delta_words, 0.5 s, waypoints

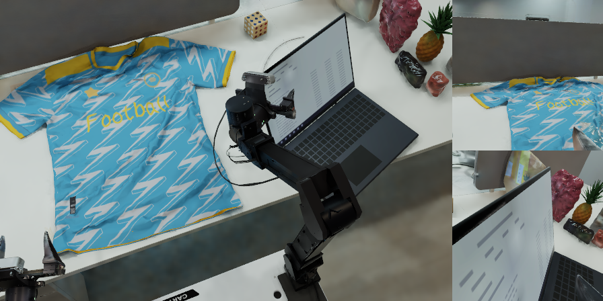R 126 892 710, 51 15 85, 84 -32 -44, 88. L -424 899 318, -12 -12 99, 99 -2 11, 88. Camera 1115, 0 86 51, 100 0 0

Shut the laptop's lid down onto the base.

R right 60 up 18 near 59 tipaway 6 cw 6 tipleft 15
